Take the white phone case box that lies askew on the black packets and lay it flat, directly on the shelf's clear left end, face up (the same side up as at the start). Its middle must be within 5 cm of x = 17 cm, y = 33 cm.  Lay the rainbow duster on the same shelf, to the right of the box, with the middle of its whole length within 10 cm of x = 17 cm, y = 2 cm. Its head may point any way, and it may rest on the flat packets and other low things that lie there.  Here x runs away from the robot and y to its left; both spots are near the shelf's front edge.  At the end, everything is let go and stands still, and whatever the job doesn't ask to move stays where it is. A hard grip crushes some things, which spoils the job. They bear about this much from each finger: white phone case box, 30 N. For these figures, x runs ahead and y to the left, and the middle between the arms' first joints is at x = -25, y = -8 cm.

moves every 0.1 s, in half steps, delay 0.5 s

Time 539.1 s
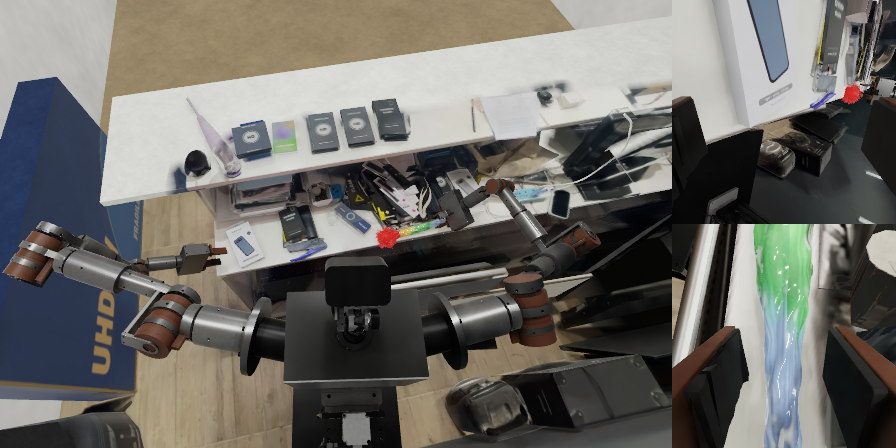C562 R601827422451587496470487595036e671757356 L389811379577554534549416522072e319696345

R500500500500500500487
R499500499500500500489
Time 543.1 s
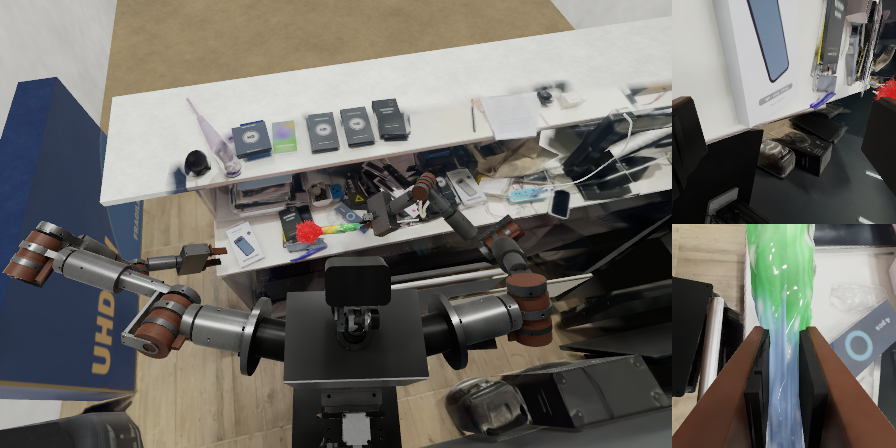C562 R520798405439580500484488598011e626771370 L389811379577554534549416522072e319696345

R485514502501502499490e487500502
R442548504500508494490e458500504
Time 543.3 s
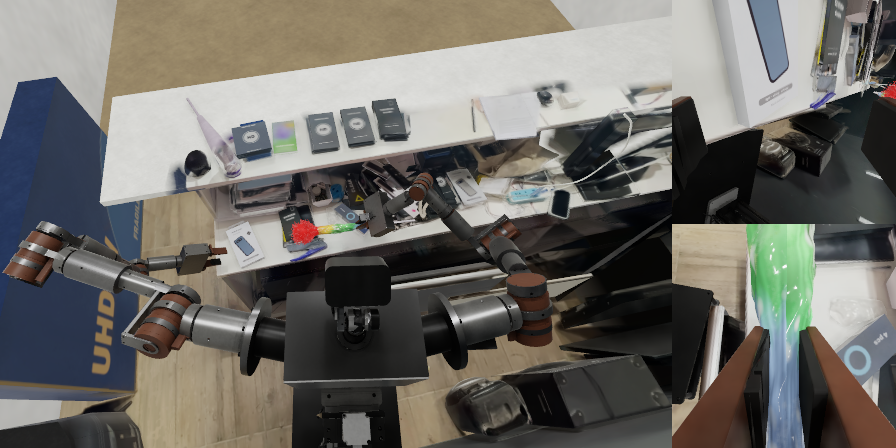C562 R519797405439579500484488598011e624771370 L389811379577554534549416522072e319696345

R398584501502514489490e420498507
R378602493509512484490e398492507
R381602488516508485490e397486505
R402582488519504488490e411484502
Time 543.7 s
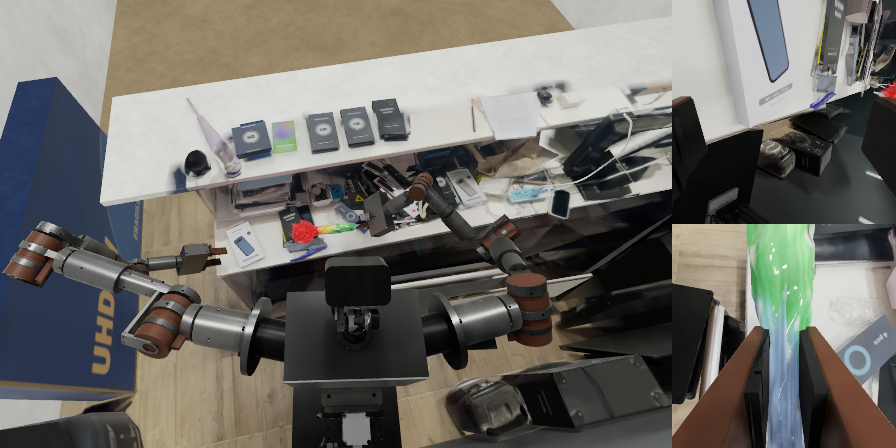C562 R518799405440580501485487598011e623771370 L389811379577554534549416522072e319696345

R439548490515500492490e441488500
R474516495506498497490e476494500
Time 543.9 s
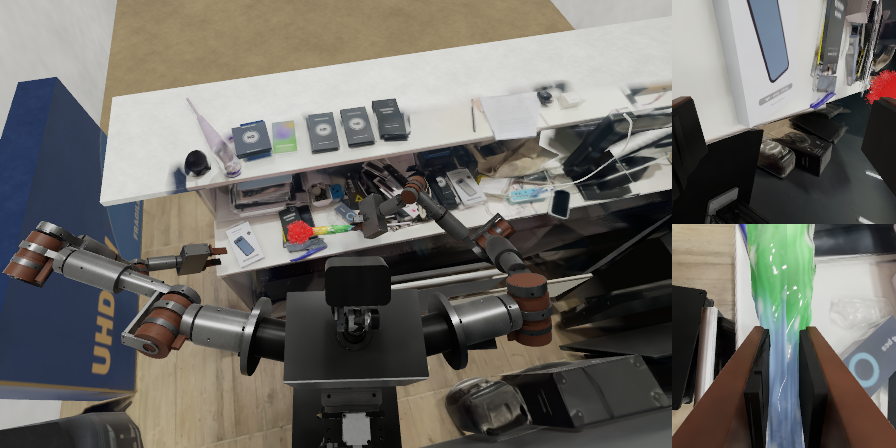C562 R505811406445583506491487599011e613771371 L389811379577554534549416522072e319696345

R494504497
hold
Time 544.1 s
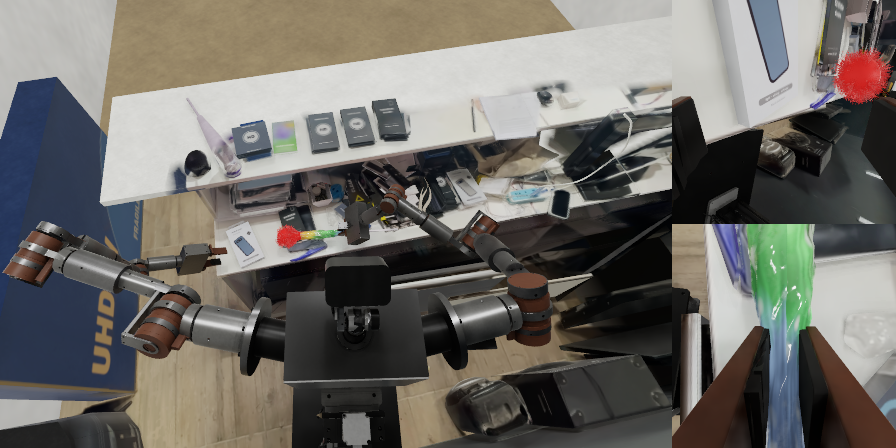C562 R495819405448585512494482598011e606770371 L389811379577554534549416522072e319696345

hold
hold
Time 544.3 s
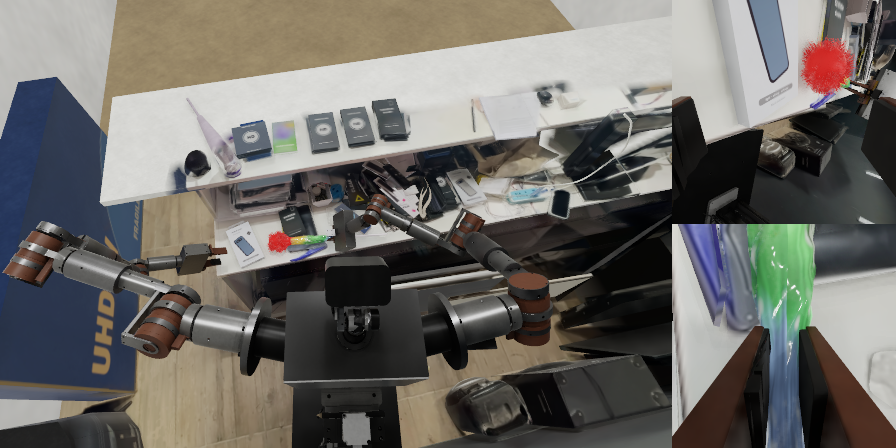C562 R487824403450585517493477597011e599769371 L389811379577554534549416522072e319696345

R500500500501500499530
R501500501501500499530
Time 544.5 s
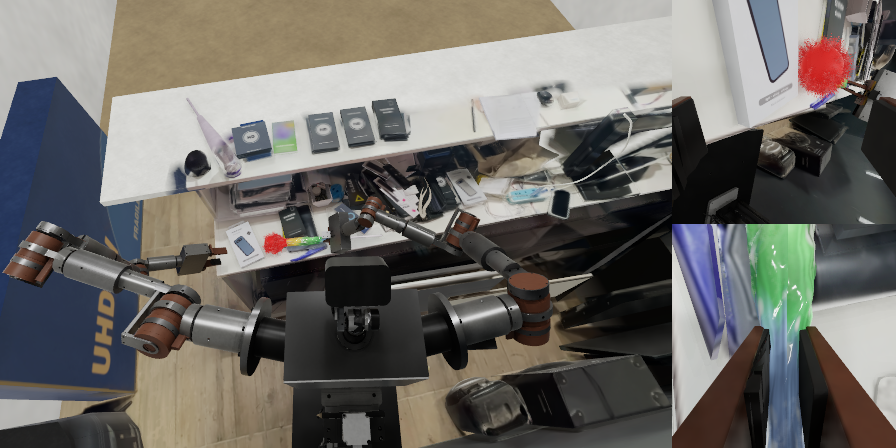C562 R487824404451585517492477597011e597768371 L389811379577554534549416522072e319696345

R500500500500500500516
hold
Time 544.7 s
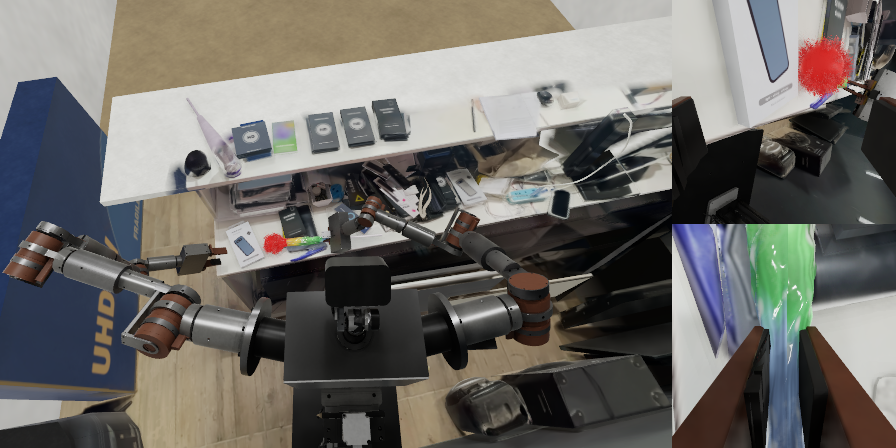C562 R487824404451585517492477597011e597768371 L389811379577554534549416522072e319696345

hold
hold
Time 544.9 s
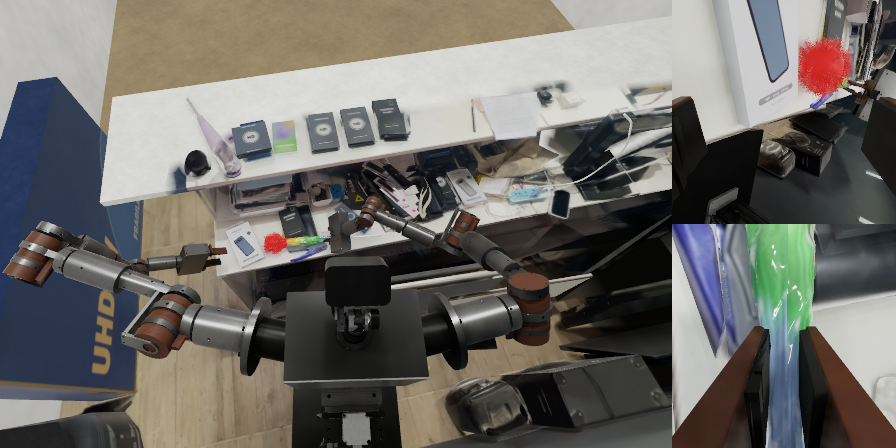C562 R487825404451586517492476597024e597768371 L389811379577554534549416522072e319696345

R507488498500500500516
R511478497500500500516
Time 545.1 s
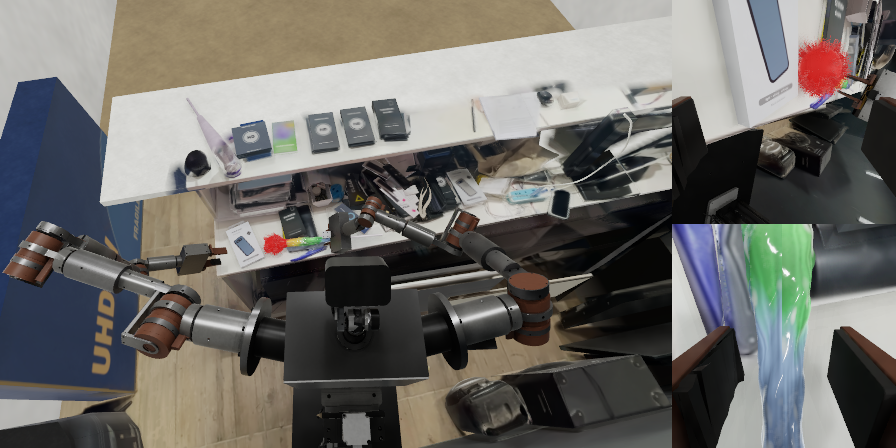C562 R487825404452586517492476597041e597768371 L389811379577554534549416522072e319696345

R513476495
R514476497
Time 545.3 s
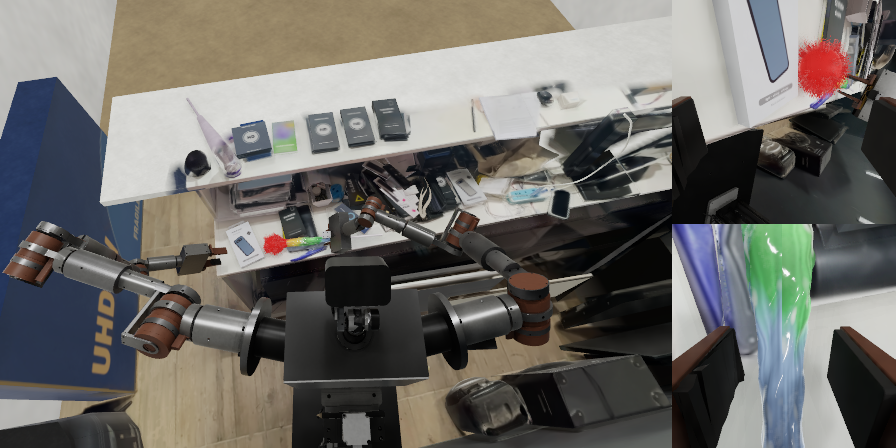C562 R487825404452586517492476597041e597768371 L389811379577554534549416522072e319696345

R514476497
R514476497
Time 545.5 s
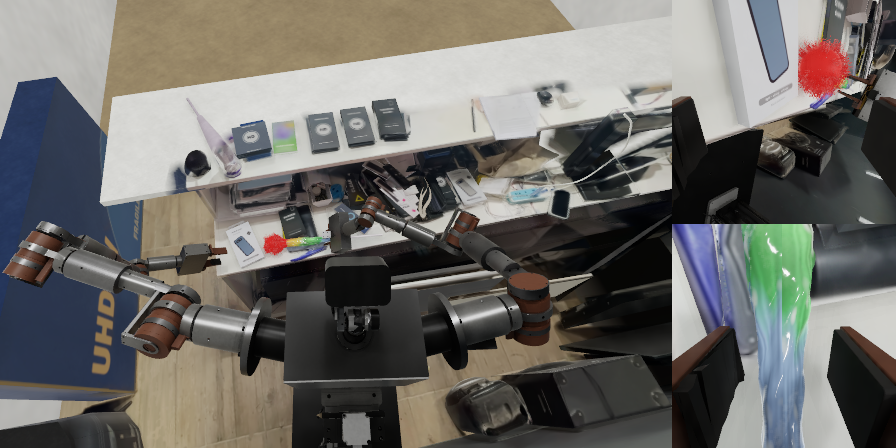C562 R488824403452586517492476597052e598768372 L389811379577554534549416522072e319696345

R510484498
R508482497500500500515
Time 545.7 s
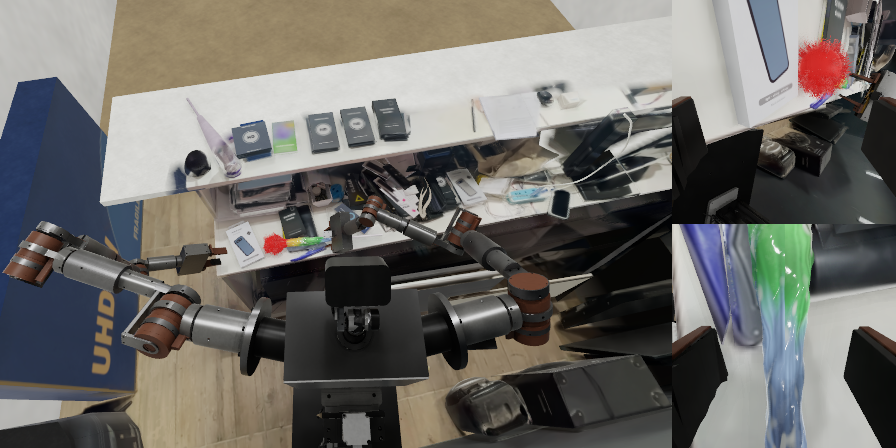C562 R489822403452586517492476597057e599768372 L389811379577554534549416522072e319696345

R513478495500500500515
R514476497501500501505
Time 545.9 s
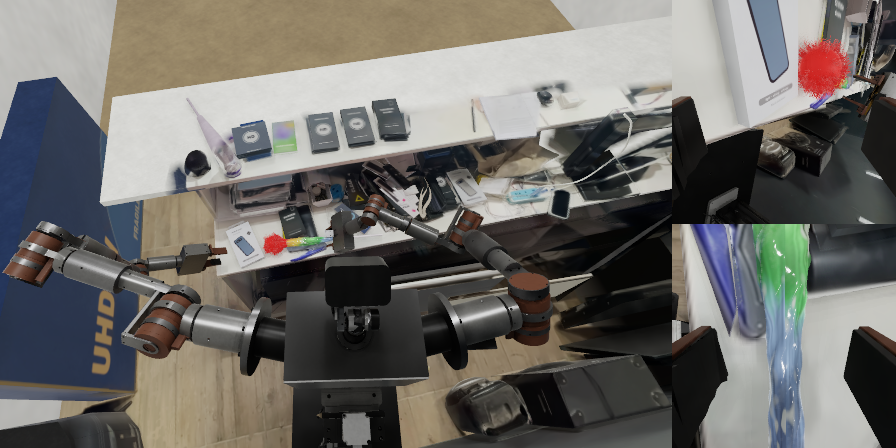C562 R491819402452586517492476597057e601767373 L389811379577554534549416522072e319696345

R514476497
R513476495
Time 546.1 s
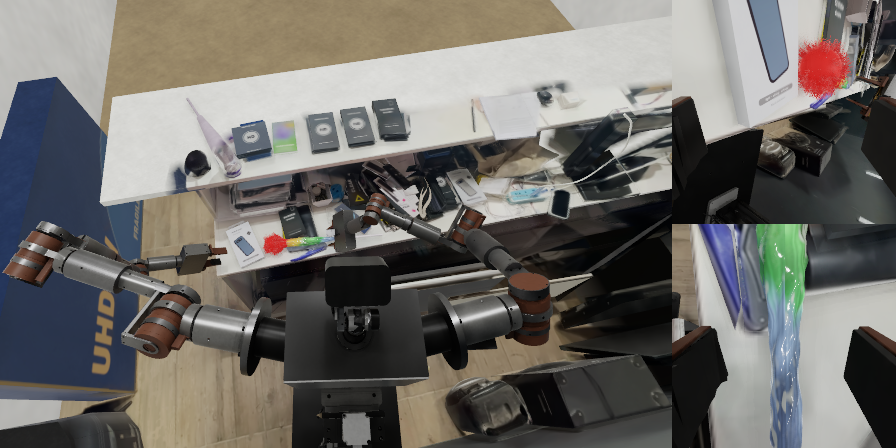C562 R492818402452586517492476597057e602767374 L389811379577554534549416522072e319696345

R513474495
R510482498
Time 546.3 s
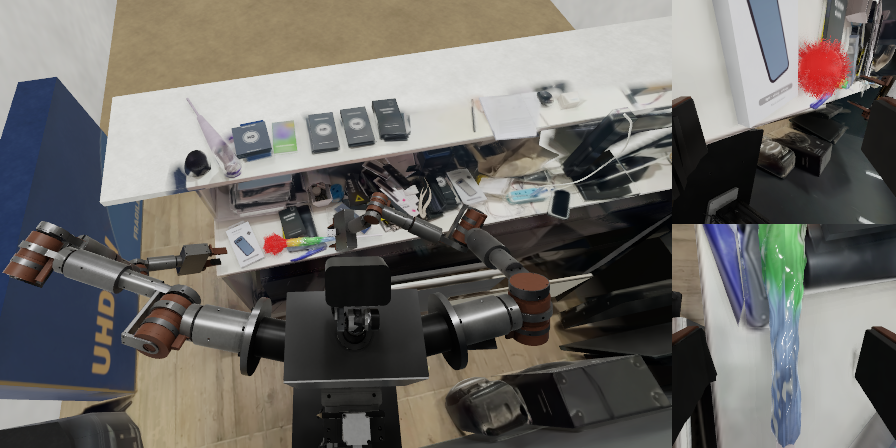C562 R493815402452586517492476597072e603766374 L389811379577554534549416522072e319696345

R504494501
hold
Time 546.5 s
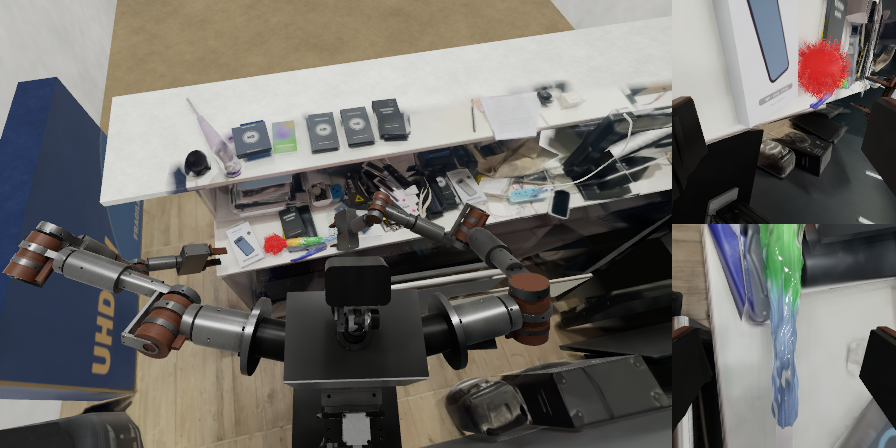C562 R494813401452586517492476597072e604765375 L389811379577554534549416522072e319696345

hold
hold
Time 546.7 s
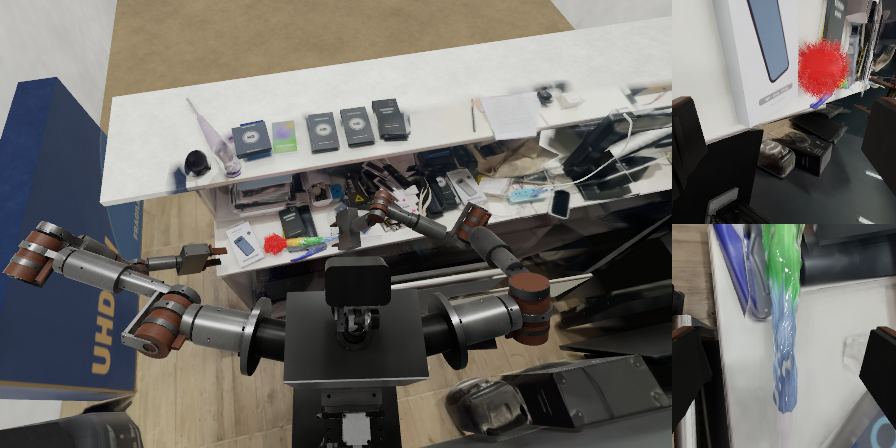C562 R496810400451586517492476597072e606765376 L389811379577554534549416522072e319696345

hold
hold
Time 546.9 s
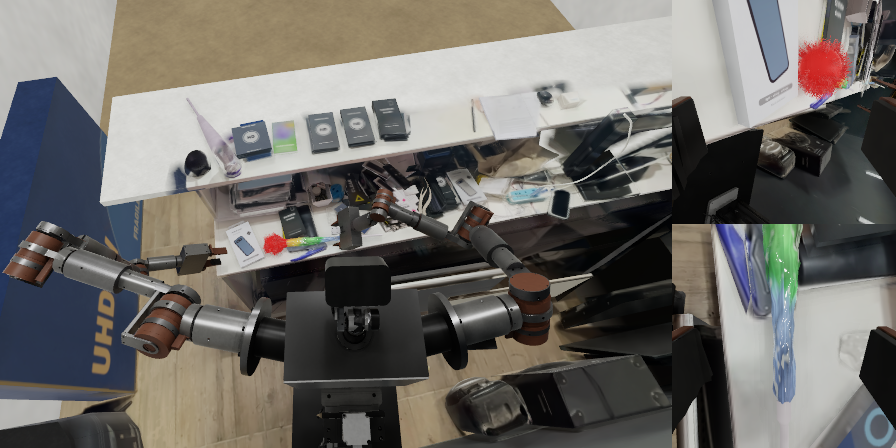C562 R496809401451586518492476597072e606764376 L389811379577554534549416522072e319696345

hold
hold
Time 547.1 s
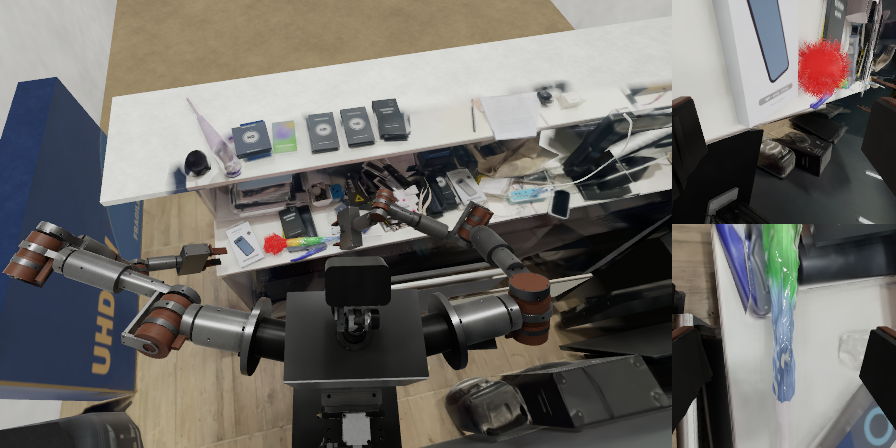C562 R496809401451586518492476597072e606764376 L389811379577554534549416522072e319696345

hold
hold
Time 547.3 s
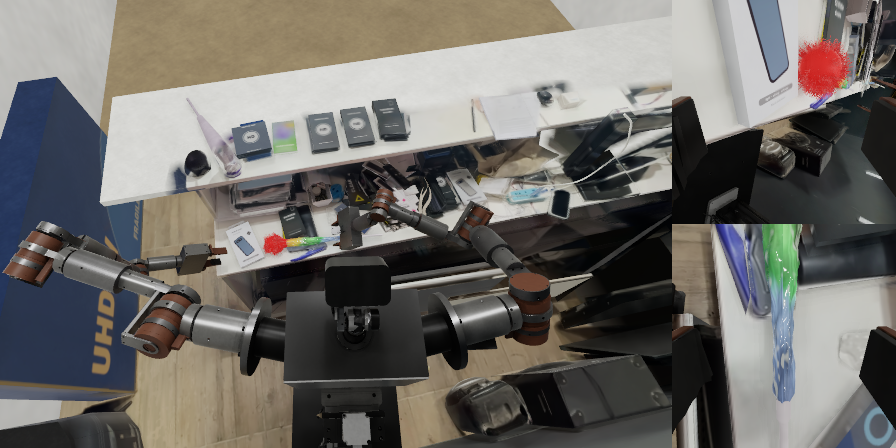C562 R496809401451586518492476597072e606764376 L389811379577554534549416522072e319696345

hold
hold
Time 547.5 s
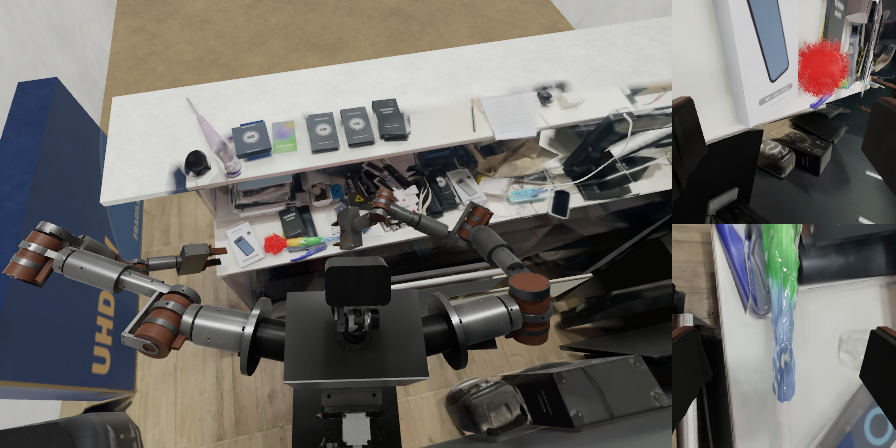C562 R496809401451586518492476597072e606764376 L389811379577554534549416522072e319696345

hold
hold
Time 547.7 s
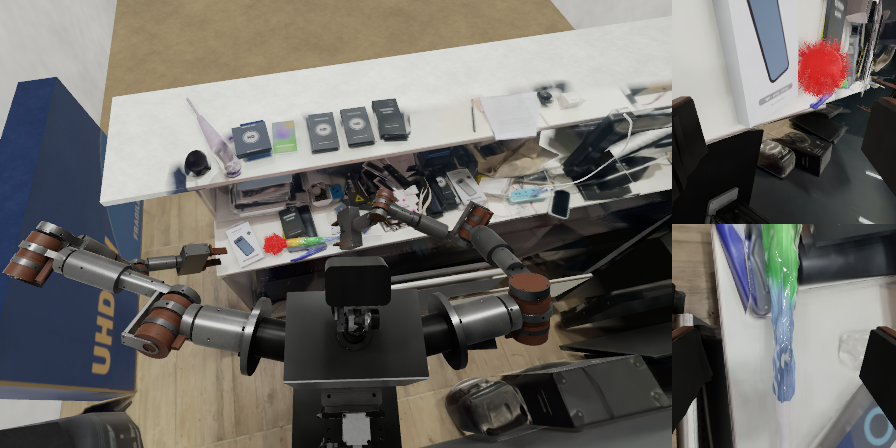C562 R496809401451586518492476597072e606764376 L389811379577554534549416522072e319696345

done
